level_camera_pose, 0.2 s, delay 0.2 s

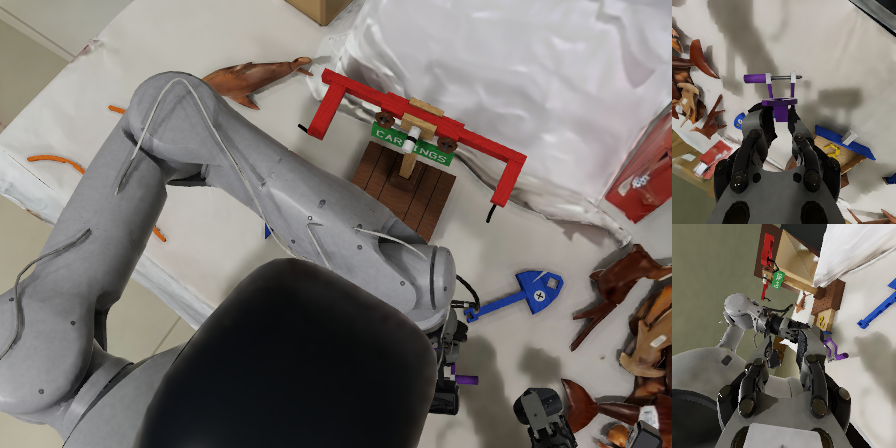R 244 989 12, -36 1 93, 34 93 13, 34. L 144 1116 84, 26 93 -26, -96 28 7, 14. Camera 1221, 0 97 23, 100 0 0
R561747253464501593534593513034 L536779271526593474404528507014

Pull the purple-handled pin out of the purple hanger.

R560751260439525575503596471033 L538765282557579477434561545000
